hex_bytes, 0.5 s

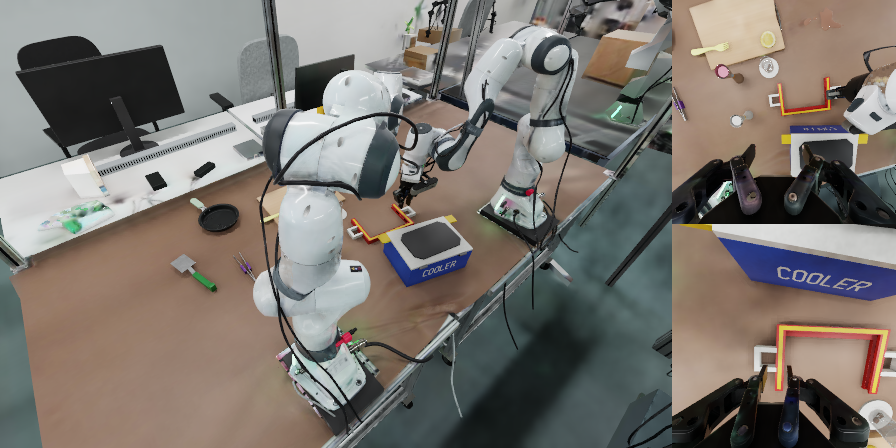R 289 894 1039, -1 100 2, -86 0 -51, 32. L 143 662 872, 0 100 -6, 93 2 36, 75. Camera 964, 0 70 72, 100 0 0

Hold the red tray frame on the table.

8009E37EE8028057F79E85A09838807F58D68091DB
